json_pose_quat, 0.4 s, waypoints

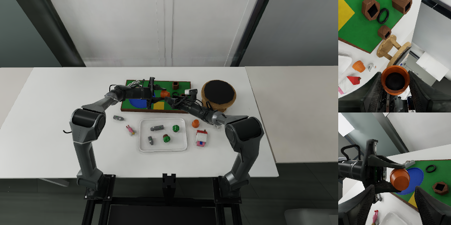R 389 -32 177, 58 79 -18, 58 -56 -60, 65. L 428 11 164, 28 -87 -40, 65 -14 75, 43. Camera -137 -21 907, 52 0 -86, 0 -100 0
{"right": {"position": [0.389, -0.032, 0.177], "rotation": [0.459, -0.759, -0.109, -0.449], "gripper": 0.065}, "left": {"position": [0.428, 0.011, 0.164], "rotation": [0.540, 0.750, 0.373, -0.082], "gripper": 0.043}}

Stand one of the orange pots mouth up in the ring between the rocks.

{"right": {"position": [0.348, -0.074, 0.156], "rotation": [0.268, -0.846, -0.107, -0.449], "gripper": 0.066}, "left": {"position": [0.453, -0.005, 0.145], "rotation": [0.517, 0.836, 0.170, 0.070], "gripper": 0.029}}
